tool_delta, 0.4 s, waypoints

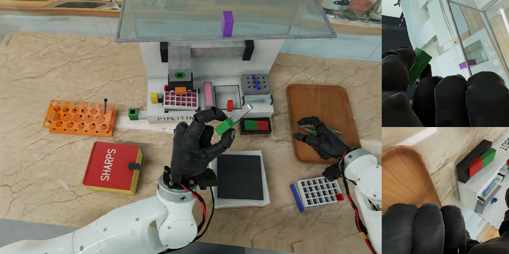R 330 703 285, -88 38 28, -44 -47 -77, 69, tips -53 -97 187, -34 -191 208, -24 -119 108, -11 -113 98, 0 -120 88. L 66 398 183, 87 -45 19, -38 -38 84, 9, tips -31 141 198, -27 153 189, -32 128 106, -16 126 95, -5 130 83. Camera 777, 1 91 41, 100 -1 0

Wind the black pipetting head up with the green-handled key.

R500500500500500500499t500500500i500500500 L523536480476492473491t499500500i500500500
